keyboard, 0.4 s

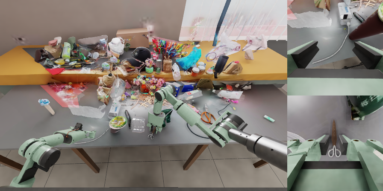R 69 771 440, -3 100 -1, 89 2 -45, 24. L -328 663 378, 14 77 63, 97 1 -23, 75. Base. Head 0 45. Camera 787, 0 70 71, 100 0 0

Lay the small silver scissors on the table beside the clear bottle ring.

R> d5 r33 s3 z2
